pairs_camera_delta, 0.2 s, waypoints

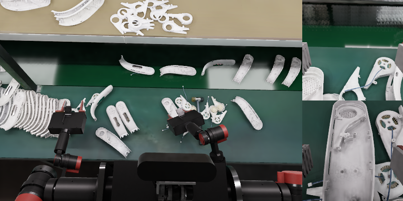R 122 66 1197, -25 -26 93, 92 -35 15, 65. L -360 15 1151, 0 -73 68, 100 0 0, 70. Camera 1202, 1 -38 -92

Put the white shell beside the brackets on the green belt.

R: position x=-1 y=+5 z=+12 rotation rx=-0.2 ry=-0.1 rz=+0.2 grip=-1 | L: position x=+0 y=+0 z=+0
